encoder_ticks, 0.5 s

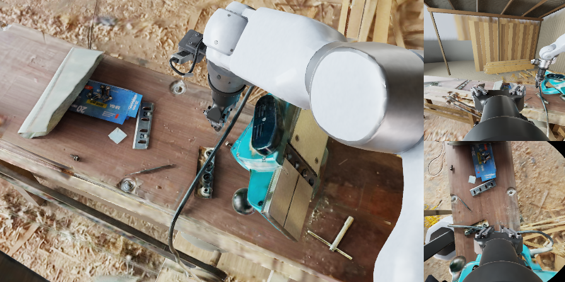R joints -132 -89 53 62 109 -39 -35, 598 -88 44, 4 6 -100, 83 -56 0, 19. L joints 100 -62 -73 -136 -41 33 21, 420 330 258, 93 -26 -25, -26 -96 0, 90. Camera 121 -26 941, 44 -4 -90, -10 -100 0
546,1040,2650,2751,3293,1604,1645,19,3184,1345,1216,506,1577,2428,2284,90

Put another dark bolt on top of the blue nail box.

535,1033,2644,2750,3294,1601,1647,18,3184,1345,1216,506,1577,2428,2284,90
